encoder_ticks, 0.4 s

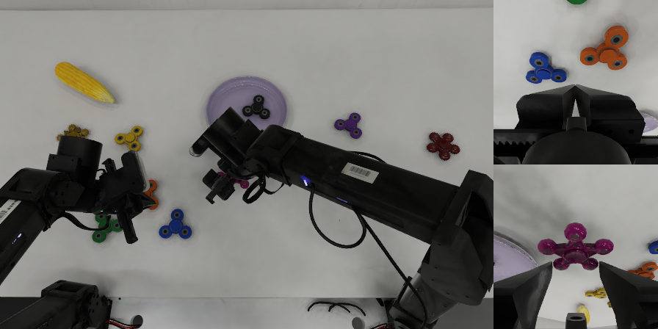R joints 53 105 80 -38 2 0, 274 42 65, 27 34 -90, -78 62 0, 53. L joints -8 64 40 -48 25 55, 204 197 60, 19 -46 -87, 92 40 -1, 0. Camera 4 -6 700, 41 1 -91, 0 -100 -1
2652,3244,2957,1610,2075,2053,53,1956,2780,2500,1496,2335,2670,0

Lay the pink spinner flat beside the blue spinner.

2712,3329,2967,1682,2039,1982,37,1956,2780,2500,1496,2335,2670,0
